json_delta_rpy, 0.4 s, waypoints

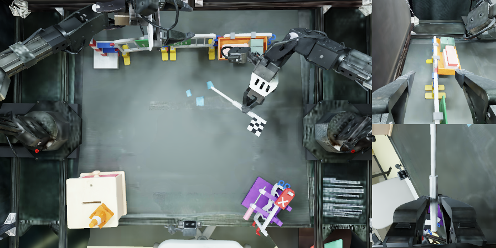R 67 -154 170, -61 36 -70, 54 -45 -71, 11. L 283 1 219, 6 -96 -28, -100 -6 1, 56. Camera 8 -8 853, 2 3 -100, 0 -100 -3

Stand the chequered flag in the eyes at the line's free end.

{"right": {"position": {"x": 34.5, "y": -17.2, "z": 28.6}, "rotation": {"roll": -6.9, "pitch": 13.2, "yaw": -24.6}, "grip": 0.00}, "left": {"position": {"x": 0.0, "y": 0.0, "z": -0.1}, "rotation": {"roll": 0.1, "pitch": 0.0, "yaw": 0.0}, "grip": 0.90}}
